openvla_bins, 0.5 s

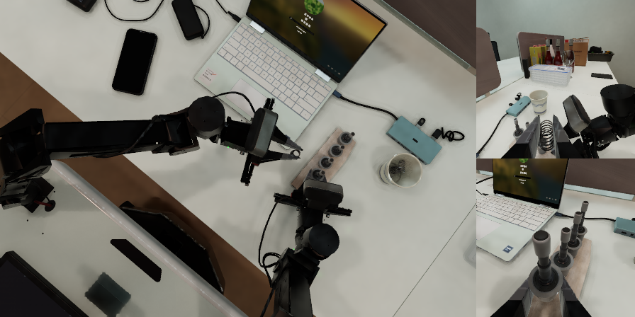R 180 39 842, 21 -87 44, 98 22 -2, 26. L 109 -11 688, 95 30 -3, -30 95 -12, 14. Camera 889, 0 -12 -99

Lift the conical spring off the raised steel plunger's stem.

129 128 144 128 128 128 0 128 128 128 128 128 128 21
